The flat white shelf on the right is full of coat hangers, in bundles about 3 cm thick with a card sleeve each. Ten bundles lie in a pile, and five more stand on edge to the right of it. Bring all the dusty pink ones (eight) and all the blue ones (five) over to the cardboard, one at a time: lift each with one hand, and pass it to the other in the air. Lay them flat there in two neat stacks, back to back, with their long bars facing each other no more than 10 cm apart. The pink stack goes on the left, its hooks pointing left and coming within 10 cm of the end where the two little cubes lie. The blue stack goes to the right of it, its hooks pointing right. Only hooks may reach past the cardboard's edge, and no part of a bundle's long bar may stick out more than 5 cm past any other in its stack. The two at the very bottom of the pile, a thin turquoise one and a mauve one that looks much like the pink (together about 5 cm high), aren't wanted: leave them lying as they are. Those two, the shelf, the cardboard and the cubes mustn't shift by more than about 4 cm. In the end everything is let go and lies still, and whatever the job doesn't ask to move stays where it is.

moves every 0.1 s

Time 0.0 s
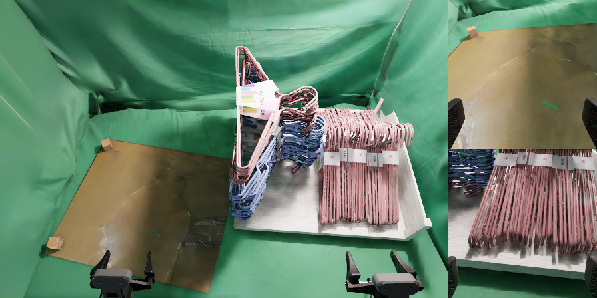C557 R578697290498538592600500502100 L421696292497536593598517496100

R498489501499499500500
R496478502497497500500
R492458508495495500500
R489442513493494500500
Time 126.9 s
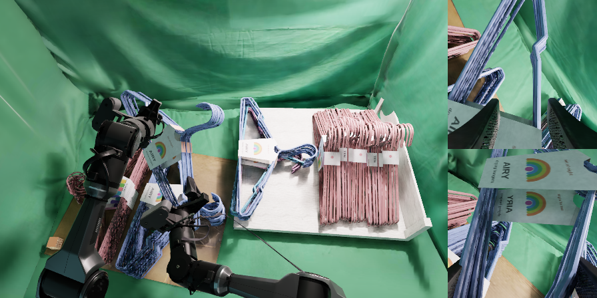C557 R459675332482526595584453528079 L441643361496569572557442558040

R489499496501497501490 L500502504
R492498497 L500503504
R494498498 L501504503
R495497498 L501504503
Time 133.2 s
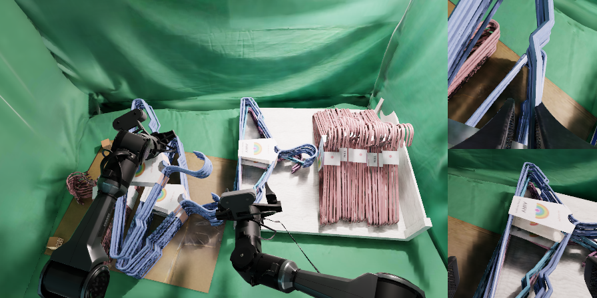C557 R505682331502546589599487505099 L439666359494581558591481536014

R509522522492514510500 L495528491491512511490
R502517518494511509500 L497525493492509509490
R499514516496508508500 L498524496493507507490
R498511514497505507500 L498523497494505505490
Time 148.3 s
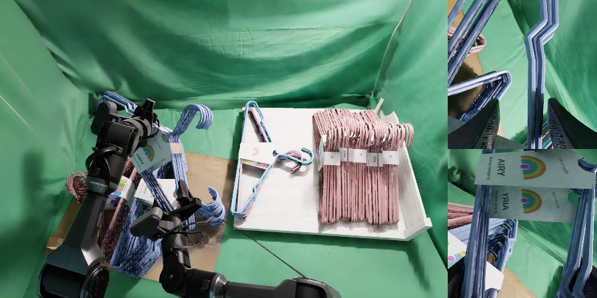C557 R455670327480521596583452528078 L436648365493568573547438563040

L501503502
L501503502501500501461
L501503502501500501461
L501502502501501501476
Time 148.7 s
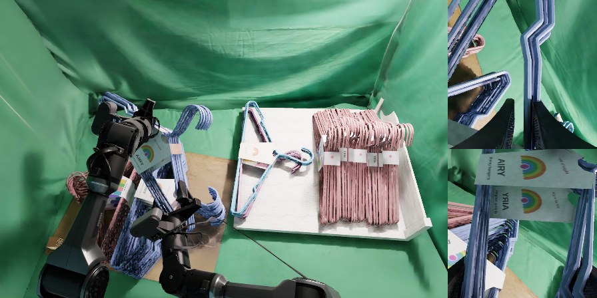C557 R455670327480521596583452528078 L436648366492568573547438562014

L501502500500501501487
L501501500500501501487
R500498500 L501500500500500500487
R500498500
R500498500
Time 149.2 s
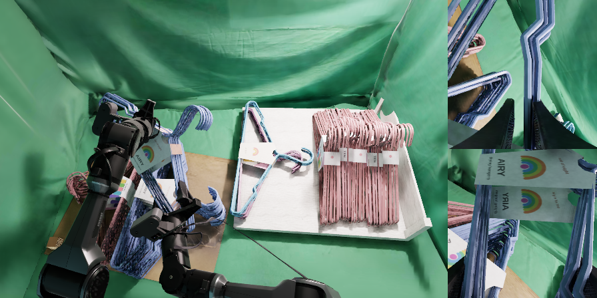C557 R455670327480522596583452528078 L436649366492568573548438563014

R500498500500500500523
R500498500500500500523
R500498500500500500519
R500512500 L500493500
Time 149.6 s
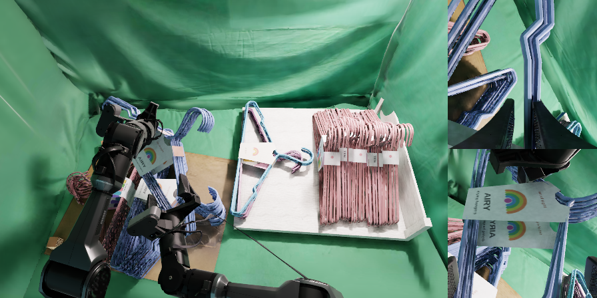C557 R455663327479516596585453526099 L437653366492570571548440564014

R499522501496500497500 L499488499
R498524501496500497500 L499487499503500500490
R498522501496500497500 L499488499
R500520492496500497500 L499488499503500499490
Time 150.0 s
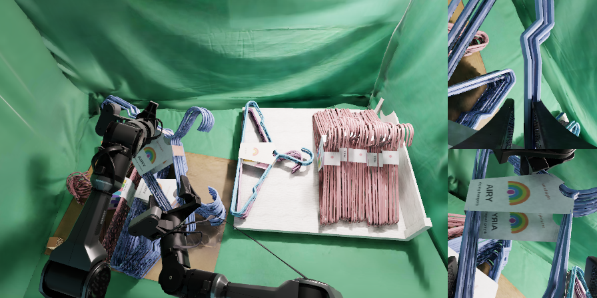C557 R455666327480518596584453527099 L437651366492569572548440564014

R503516483496500497500 L499490498
R507509472 L499493499
R511500464 L499495499
R515479469498500506460 L500498497499502501490
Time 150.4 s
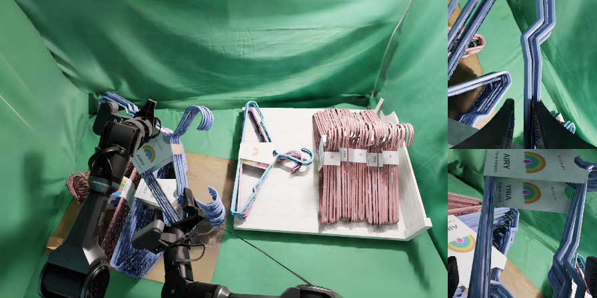C557 R457670319481523595582450529092 L437649366492568573548439563014

R518463479497500510460 L500500495498504503490
R517462488497501511460 L501500495497504503490
R526469496495503510467 L503500493497507504490
R535478500492505509480 L504500492496509506490
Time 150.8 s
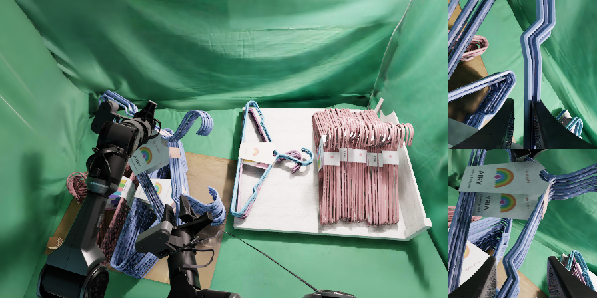C557 R463660315479525595587460529036 L436648364492569572555443561014

R541482503490506509494 L506501491496511507490
R531486503493505507500 L505502493497508505490
R533490506493506506500 L507504494496508505490
R537494507493507505500 L508508493495509505490
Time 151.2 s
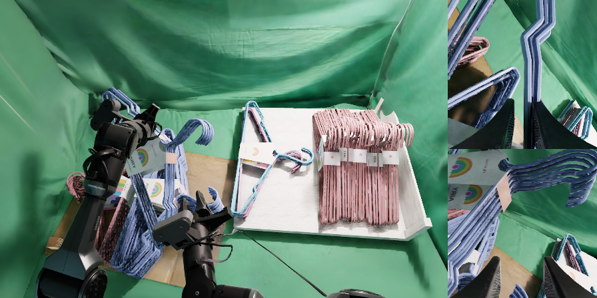C557 R474657316483532593591469527033 L437648362494571570564449557014

R544495509492508506500 L510512491494511507490
R534495507494507505500 L508510493495508505490
R534496508494507505500 L509513492495508505490
R537498509493507505500 L510517490493509506490
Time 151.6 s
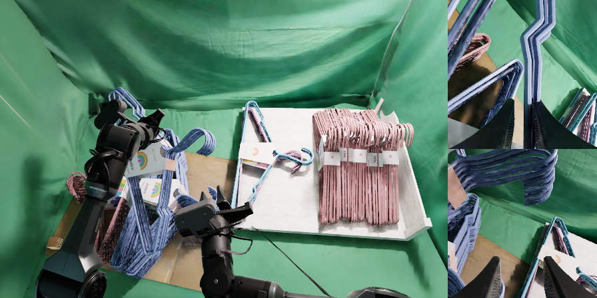C557 R485656318489538592594475522033 L439649360496573568573455552014

R543498511492509506500 L511520488492510507490
R533497508494507505500 L509517491493508505490
R532498509494507505500 L508517491493508506490
R535499512494508505500 L509517490493509507490
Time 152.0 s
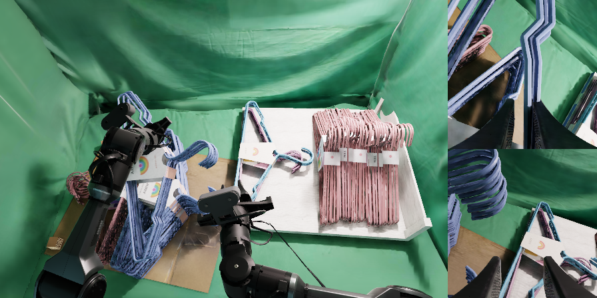C557 R497656321495545589597482514033 L442652357497576565580463547014

R541500515493510506500 L510519488492510508490
R530499511495507505500 L507517490493508506490
R528499514495508505500 L506516492493508507490
R529500519494510506500 L507516494493509509490
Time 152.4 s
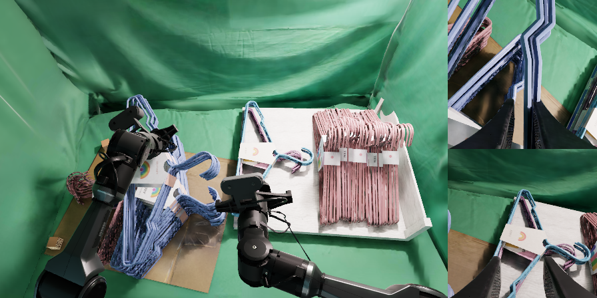C557 R508657326503551586599488504033 L444655355498579561586471541014

R532501523494511507500 L508518494493510510490
R530500528494512508500 L508524496492511511490
R526500531495512509500 L506529499491511512490
R522501531495512508500 L505531501491511512490
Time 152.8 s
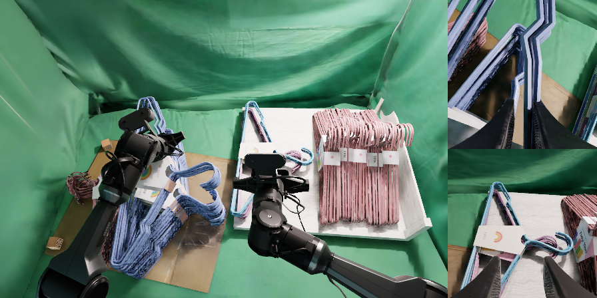C557 R518658333512557582599495490033 L447658354497581559592479533014

R512503521497507505500 L503526501493508509490
R508505518497505503500 L502526500493506508490
R507505517497504503500 L502525500493505507490
R507504517497503504500 L502525500493504507490
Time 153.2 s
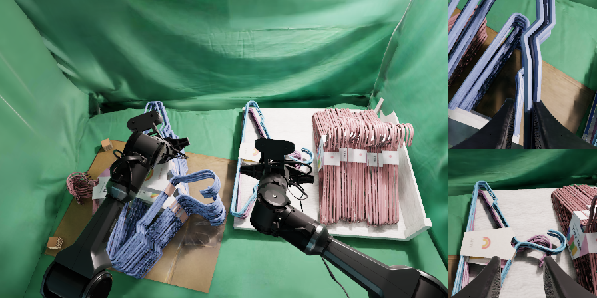C557 R524660340517561577598499479033 L448664354495584554595488527014

R506504516498503503500 L501525500493504506490
R504503513499502503500 L500523499494504505490
R501502511499501502500 L499521499494503505490
R500501510499500502500 L500519499495503505490
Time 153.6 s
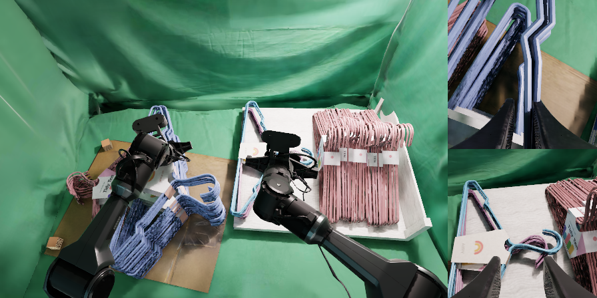C557 R527661343519564575597501474033 L448667353494586551596492525014

R500500510499500502500 L500518500495503504490
R500500510500500502500 L500518499495503504490
R500501510500500502500 L500518499495503505490
R498500508 L500516499496502504490
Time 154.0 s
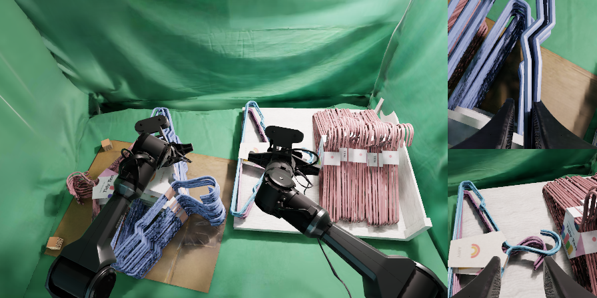C557 R529662345520565573596502471033 L449669353493586550597494523014

R497499505 L500514500496502503490
R495498504 L499512500497502503490
R495498503 L499512500497502503490
R495498503 L499511500497501503490
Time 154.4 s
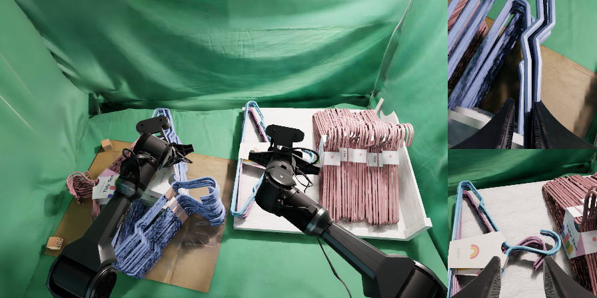C557 R529662346520565573596503471033 L449670353493587549597495523014

R495498503 L499511499497501503490
R496498503 L499509499498501502490
R498499502 L499506499
L500503500
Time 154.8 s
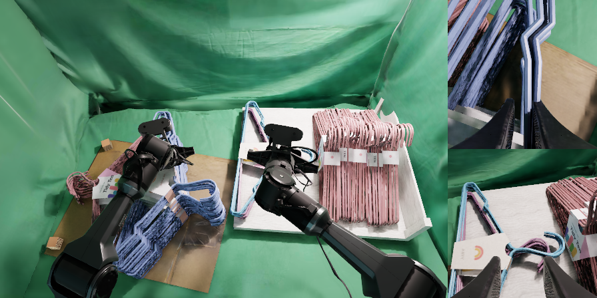C557 R528662347519565574596503473033 L449672353492588547597497522014

hold
hold
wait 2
R513499500500498500500 L500512501
R527498500500496500500 L500525501
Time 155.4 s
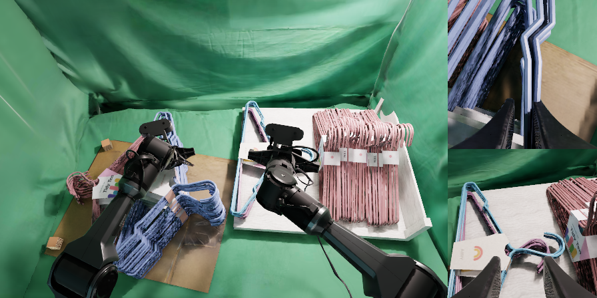C557 R530662347518565574597503474033 L449675353492588547598498521014

R539498499500495500500 L500530501
R544495499501494500500 L500528502
R538495499501494500500 L499521502
R537496501501493500500 L498516502
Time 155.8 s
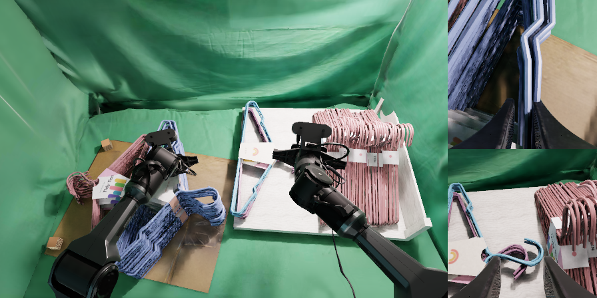C557 R542662348515565574598503478033 L449683353492588547598498520014

R538497502501493500500 L497512502
R531498501501494500500 L497509501
R532500503501494500500 L497505502
R534501506501493500500 L498503502
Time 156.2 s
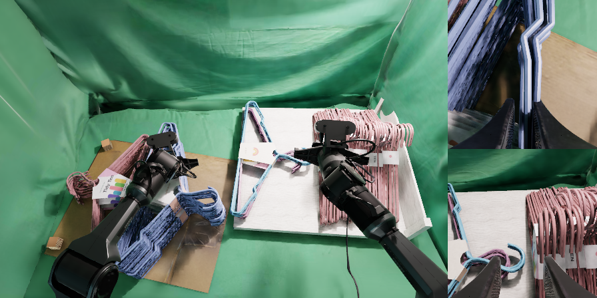C557 R554662349510565575599503484033 L449686353492588547598499520014

R525501505501494501500 L498503502
R523503508501496501500 L498503502
R524506511501497501500 L498503502
R522511518 L498503502500498499527
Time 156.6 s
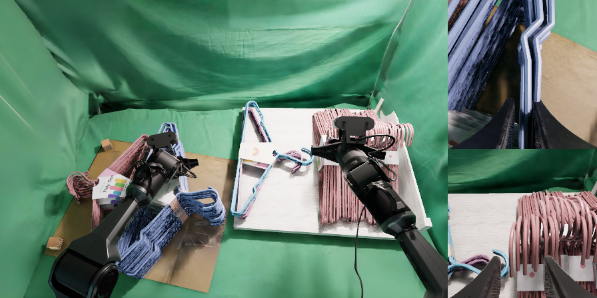C557 R565664353506565576599504489033 L449686353492587548598498520017

R517517522 L499502502500499499527
R508521524 L499503501500499499520
R503521524 L499504498
R501517522 L500498494497498499500
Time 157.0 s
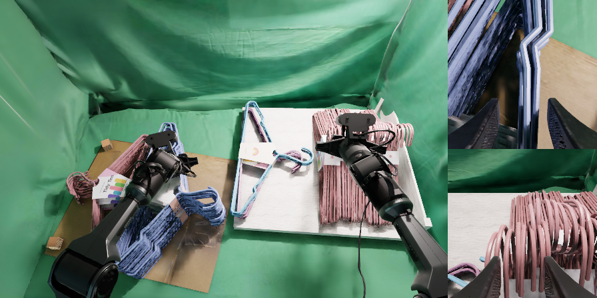C557 R569671360505566575599503490033 L449685354492587549598497520040

R500512520 L501493492497499500500
R500506514 L500493493497499500500
R500503510 L502489493
R500500508 L503486493
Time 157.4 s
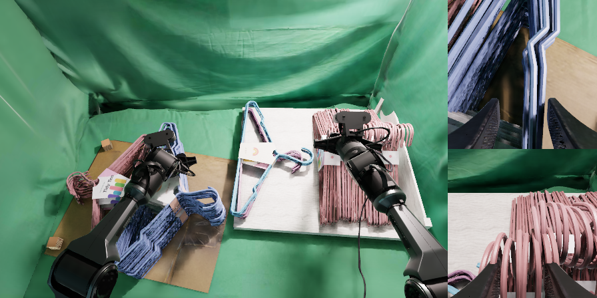C557 R569675364505566575599504490033 L448684353491587548597498522040

R500500507 L504485492
R500500506 L504486492
R500500505 L504488493
R500499505 L504488493
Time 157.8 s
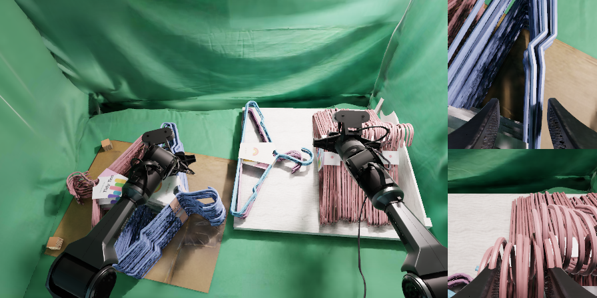C557 R569676366505566575599504490033 L448680352491587548597498523040

R500499505 L505488493
R500499504 L505489493
R500498503 L504492494
R500498502 L504495495
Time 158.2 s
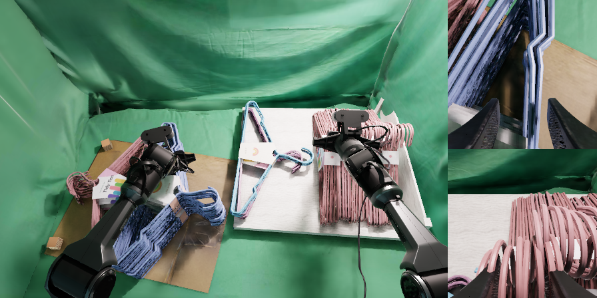C557 R570676367505566575599504490033 L448678352491587548597498523040

R500497501 L504497495
R500497501 L504497495
R500497501501500500467 L504497495
R500497501501500500467 L503497496
